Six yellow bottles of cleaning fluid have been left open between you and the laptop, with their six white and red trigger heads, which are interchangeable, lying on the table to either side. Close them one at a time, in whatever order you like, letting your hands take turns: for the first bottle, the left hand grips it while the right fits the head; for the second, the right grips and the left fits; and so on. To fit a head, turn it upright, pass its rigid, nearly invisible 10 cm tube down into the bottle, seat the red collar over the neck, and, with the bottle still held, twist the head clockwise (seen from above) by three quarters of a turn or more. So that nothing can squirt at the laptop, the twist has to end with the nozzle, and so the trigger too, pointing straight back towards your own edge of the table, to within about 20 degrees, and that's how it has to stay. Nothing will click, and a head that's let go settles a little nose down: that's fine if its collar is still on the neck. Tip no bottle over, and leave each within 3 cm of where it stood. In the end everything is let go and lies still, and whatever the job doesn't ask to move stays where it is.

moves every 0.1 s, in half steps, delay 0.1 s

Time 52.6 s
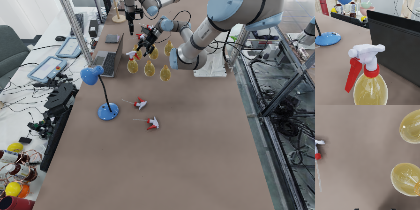C555 R443710582492600496524498403049 L460722527437557448436500577088

R571514717499468508500
R579506712501468508500
R579500690501472508500
R565498645501478506500
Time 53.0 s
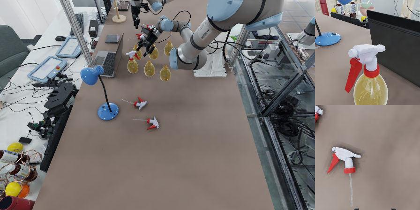C555 R450712608489599495537499407049 L460722527437557447436500577088

R547496596500486504500
R529498556500492502500
R517500529
R509500515
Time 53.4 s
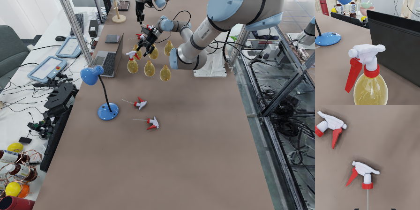C555 R457712621488599494544500410049 L460722527437557447436500577088

R505500508
R502500504
hold
hold
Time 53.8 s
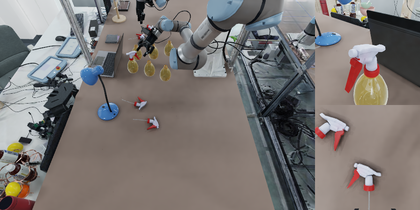C555 R457712623488599494544500410049 L460722527437557447436500577088

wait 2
R494518499
R482564496
R467624493
R461684487
R463722489
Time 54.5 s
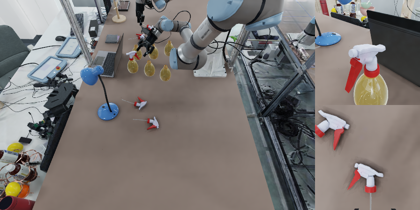C555 R455718623488599494544500410049 L460722527437557447436500577088

R473726492
R485690493
R493634495
R500582496
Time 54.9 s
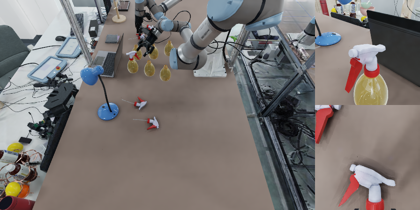C555 R451743622488599494544500410049 L460722527437557447436500577088

R500544496
R502522496
R501510494
R501506494
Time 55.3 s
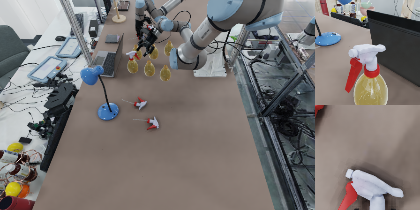C555 R451751623488599494544500410049 L460722527437557447436500577088

R501502494
R500502496
hold
hold
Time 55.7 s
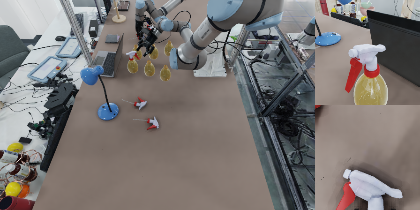C555 R451751622488599494544500410049 L460722527437557447436500577088

hold
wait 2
R500498502502498500467
R500498502502498500467
R500498502502498500467
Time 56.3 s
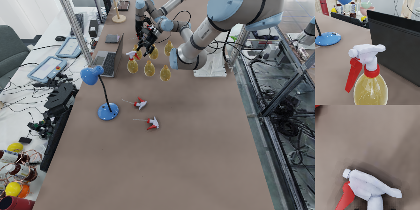C555 R451751622488599494544500410049 L460722527437557447436500577088

hold
R500498498500500502476
R500498498500500502481
R500482496500500500481 L507488505
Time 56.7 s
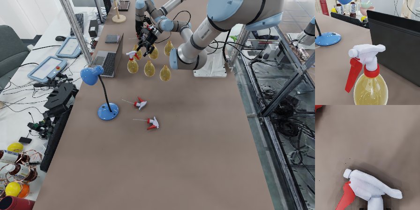C555 R451751622488599495545501411036 L460722527437557447436500577088

R502466496500500500481 L511478511
R503452494508488505490 L515468515501510492500
R503440492519476510490 L520462520503518486500
R501434488527464516490 L522458526502528478500
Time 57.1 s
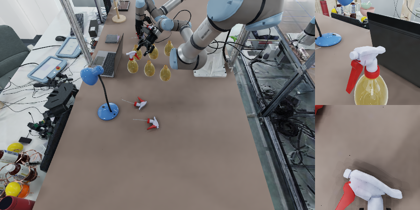C555 R451747621486599496547503412035 L461719529437558449438501578088

R503434484534456517490 L522460522502534474500
R506438475536452519490 L518460522502538472500
R507438471538450519490 L516458523502538472500
R507440467538448521490 L512456521502540472500
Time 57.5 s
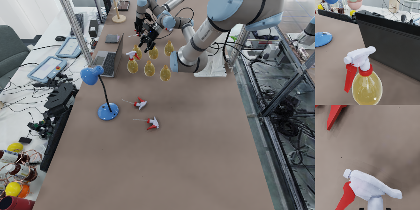C555 R451739619480598505560516422035 L463716531437565457448506585088

R507442465540448521490 L510456521502540472500
R507442461540446521490 L510456521501540470500
R506442459540446521490 L508456521501540470500
R506444455538446521490 L506456522501540470500
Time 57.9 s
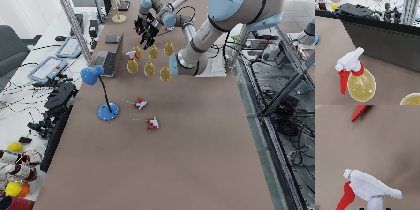C555 R452732615469594515573534440035 L465710534439572468464511592088

R508444453538448521490 L506456522501540470500
R508446451538448521490 L504456522502540472500
R508446449538448521490 L504456522502540472500
R508448449540448521490 L502456522502540472461
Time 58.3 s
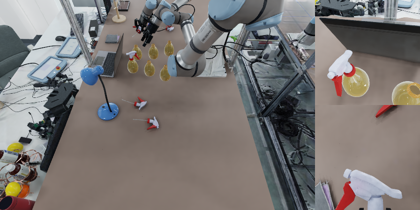C555 R453726609457587522580548464035 L466705537444580478481514597088

R507448447540446521490 L502456522502540472461
R507450447540446521490 L500456522501540470461
R507450445540446521490 L500456522501540470490
R507452445538448521490 L498454522501540470475
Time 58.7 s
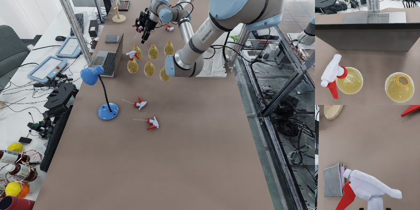C555 R453719603444579524580559491035 L466701539452587487499515599066

R509452447538448521490 L496450526503540472491
R509454445538448523490 L496450524503540472500
R509454445538448523490 L494450525503540472500
R509454443540448523490 L494450525502540472500
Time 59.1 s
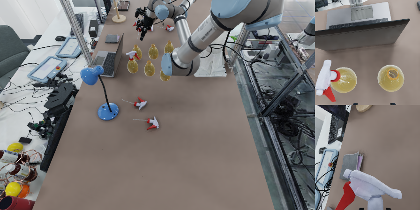C555 R454713596432570522573565519035 L466696541462592494517513598049

R509454443540448521490 L492452525501540470500
R509456443540448521490 L490452525501540470500
R509456443540448521490 L490452523501540470500
R509458443538448521490 L490452523501540470500
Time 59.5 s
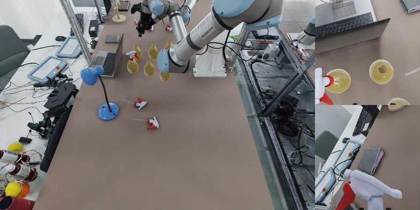C555 R455707589422560517560566545035 L465690544473596501535509593049

R511458441538448521490 L490452523502540472500
R511458441538446521490 L488452523502540472500
R511458441538446521490 L488452521502538472500
R511460441540448523490 L486452521503538470500
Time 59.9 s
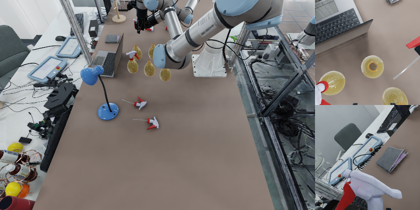C555 R456701582414551507542562566035 L464685547486599504550503586049

R511462441540448523490 L486452521503538470500
R511462441540448523490 L484452522503540470500
R511462441540448523490 L484450522501540470500
R511462441540448521490 L482450522501540470500
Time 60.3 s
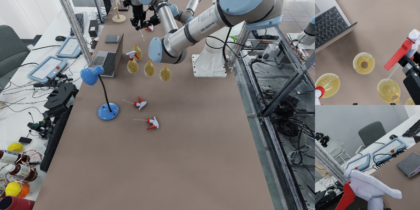C555 R457696574409542495520552583035 L463680549499600507564495577049

R511464441538448521490 L482450522501540470500
R511464441538448521490 L482450522502538472500
R511464439538446521490 L480450522503538472500
R512464437538446523490 L480450522503538472500
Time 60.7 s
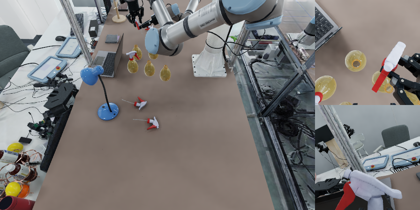C555 R459691567409536481496539592035 L461674551513599506575486565049

R510462437540446523490 L480450522503540470500
R509462439540446523490 L478450520503540470500
R508462437540448523490 L478448520501540470500
R504464453530460517490 L483460516502530478500
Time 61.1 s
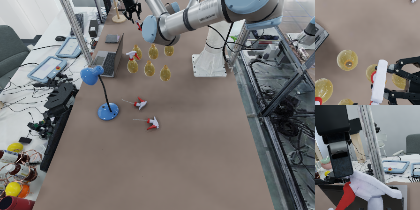C555 R460687560411532466472522594035 L458669554526596503582476552049

R499466468519472512490 L489470511501520486500
R494472482511484507490 L495480507501510492500
R493474493504492504490 L496488504502504496500
R492476497 L498492502
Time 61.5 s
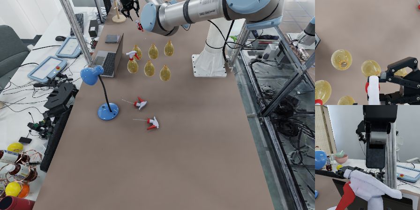C555 R460683555415531458459510591035 L457666555533594501585470544049

R492476499 L498494502
R492480499 L498494502
R492482501 L498496500
R492484501
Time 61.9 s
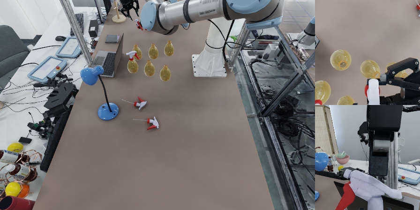C555 R460680554415531457458510590035 L456665555534594501585469543049

R492486501
R492486501
R494488501
R494488501
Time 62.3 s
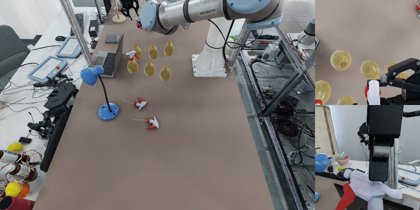C555 R459678554415531457458510590035 L456665555534594501585469543049

R494490501
R494492501
R494492501
R494492501
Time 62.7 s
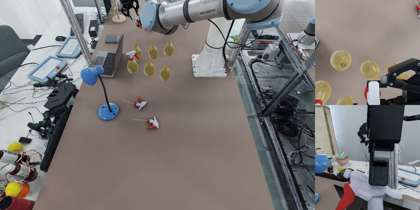C555 R459677554415531457458510590035 L456664556534594501585469543049

R496492500
R496492500
R496492500
R496492500
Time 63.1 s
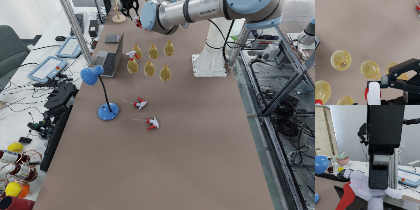C555 R458676554415531457458510590035 L456665555534594501585469543049

R494492501
R494492501
R494492501
R496494500
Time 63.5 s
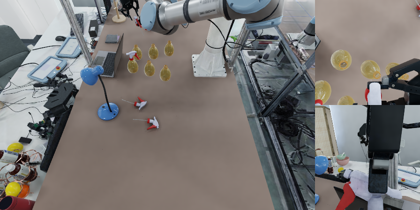C555 R458675554415531457458510590035 L456665555534594501585469543049

R496496500
hold
hold
hold
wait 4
